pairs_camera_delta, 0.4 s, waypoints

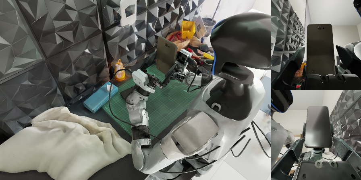R 108 -77 637, -55 -3 -84, -68 -56 47, 77. L 93 -98 590, 54 -82 -22, 68 57 -47, 81. Camera 663, 0 -62 -78

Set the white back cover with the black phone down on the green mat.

R: position x=+4 y=-2 z=+5 rotation rx=+0.0 ry=-0.1 rz=+0.1 grip=-14 | L: position x=-8 y=+5 z=-6 rotation rx=-0.2 ry=+0.0 rz=+0.0 grip=+2
